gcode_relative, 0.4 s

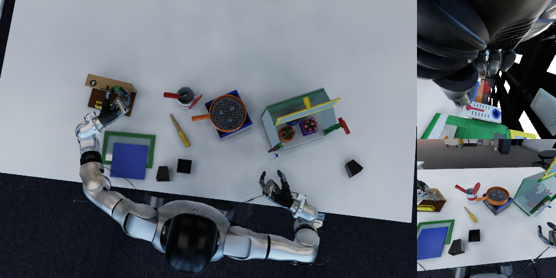R 219 -207 62, 95 29 7, 29 -96 3, 36, tips -13 -72 135, -13 -121 132, 0 -81 80, 14 -82 76, 29 -85 72. L 371 304 147, 96 14 24, 15 -99 -1, 14, tips -5 78 131, -9 106 130, -1 80 80, 14 84 74, 31 84 74. Camera 85 -33 1461, 14 3 -99, 20 -98 0

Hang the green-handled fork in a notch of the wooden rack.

T1 G91 G1 X0.0 Y0.0 Z0.0 A0.0 B0.0 C0.0 S40.4
T2 G91 G1 X0.8 Y0.3 Z-0.4 A0.0 B0.0 C0.0 S0.0
